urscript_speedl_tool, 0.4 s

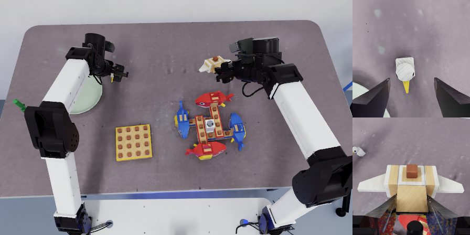R 149 642 457, -53 65 54, 83 27 49, 31. L -240 786 535, 11 91 41, 96 2 -29, 52. Camera 866, 1 91 41, 100 -1 0

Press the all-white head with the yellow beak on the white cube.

speedl(in_tool([0.000, 0.000, 0.000, 0.00, 0.00, 0.00]), a=5) # right
rq_move(255) # right
speedl(in_tool([0.004, -0.015, 0.008, 0.03, -0.04, -0.06]), a=5) # left
rq_move(103) # left
